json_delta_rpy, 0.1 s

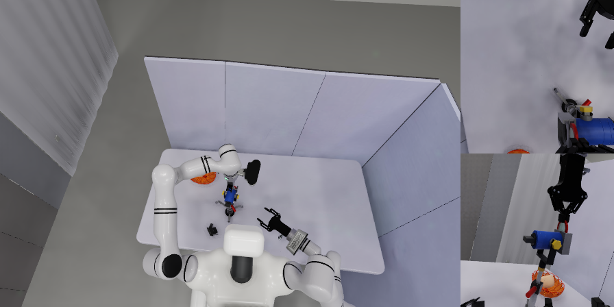R 276 -105 197, 59 79 -14, 79 -54 28, 51. L 365 43 296, 12 -4 -99, -97 21 -13, 3. Camera -119 42 1399, 50 1 -86, 6 -100 2

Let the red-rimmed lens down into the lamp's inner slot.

{"left": {"position": {"x": 0.0, "y": 0.3, "z": -2.5}, "grip": 0.00}}
